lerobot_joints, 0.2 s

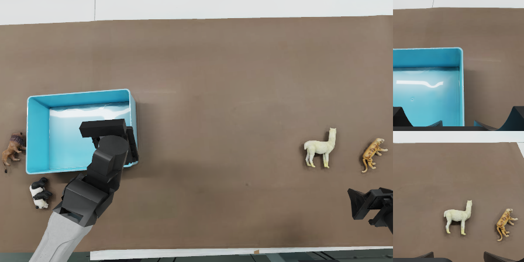R joints 1 72 71 -40 0 1, 337 -401 225, 75 2 -66, 1 -100 -2, 74. L joints -27 118 110 -42 -23 -21, 481 218 162, 70 7 -71, 6 -100 -5, 46. Camera 409 8 865, 14 1 -99, -2 -100 -1
{"right_j1.pos": 0.9, "right_j2.pos": 71.6, "right_j3.pos": 70.8, "right_j4.pos": -40.5, "right_j5.pos": -0.4, "right_j6.pos": 0.9, "right_grip.pos": 100, "left_j1.pos": -27.3, "left_j2.pos": 118.3, "left_j3.pos": 110.2, "left_j4.pos": -42.5, "left_j5.pos": -22.8, "left_j6.pos": -21.3, "left_grip.pos": 63}

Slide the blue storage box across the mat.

{"right_j1.pos": 0.9, "right_j2.pos": 71.6, "right_j3.pos": 70.8, "right_j4.pos": -40.5, "right_j5.pos": -0.4, "right_j6.pos": 0.9, "right_grip.pos": 100, "left_j1.pos": -27.9, "left_j2.pos": 119.8, "left_j3.pos": 110.1, "left_j4.pos": -42.9, "left_j5.pos": -24.0, "left_j6.pos": -21.8, "left_grip.pos": 62}
